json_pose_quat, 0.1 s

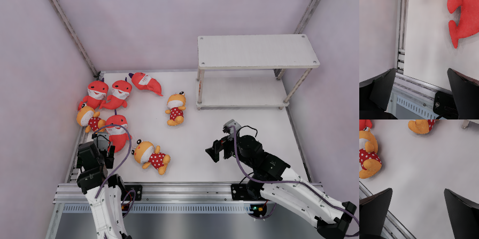R 169 -132 164, 68 60 -42, 58 -79 -20, 91. L 122 402 119, 62 41 -67, 10 -89 -45, 90. Camera -170 -1 958, 50 3 -86, 0 -100 -3
{"right": {"position": [0.169, -0.132, 0.164], "rotation": [0.245, -0.816, -0.214, -0.478], "gripper": 0.091}, "left": {"position": [0.122, 0.402, 0.119], "rotation": [0.235, -0.914, 0.028, -0.330], "gripper": 0.090}}

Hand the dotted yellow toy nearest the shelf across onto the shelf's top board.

{"left": {"position": [0.126, 0.399, 0.127], "rotation": [0.227, -0.916, 0.024, -0.331]}}
